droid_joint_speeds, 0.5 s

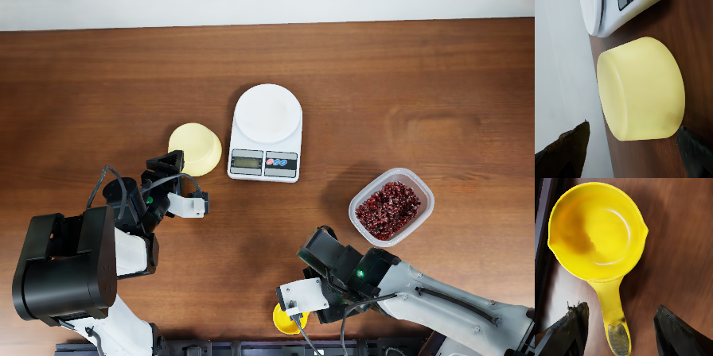R joints 52 79 32 -33 -13 -52, 108 -46 37, -7 29 -96, 96 28 1, 45. L joints 7 107 19 59 24 104, 373 231 49, 85 -29 -44, -43 13 -90, 72. Camera 41 31 905, 34 2 -94, -1 -100 -2

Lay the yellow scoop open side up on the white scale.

[0.00, 0.04, -0.04, 0.09, 0.00, 0.00, 0.52, 0.22, -1.06, -0.05, -1.10, 0.15, -0.29, 0.23]
